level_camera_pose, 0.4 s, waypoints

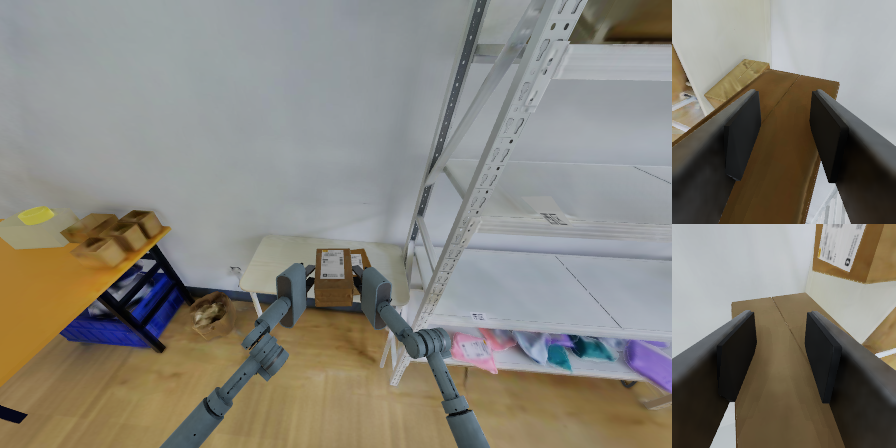R 74 604 513, -35 28 90, 1 96 -29, 37. L -75 599 509, 31 36 88, 0 -92 38, 38. Base. Camera 883, 1 61 80, 100 -1 0
R518651378465528590501596471037 L481650377531536588500408538038 B500500500

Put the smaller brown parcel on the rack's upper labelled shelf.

R519651378465528590501596471037 L481650377531537588500408539037 B484488497
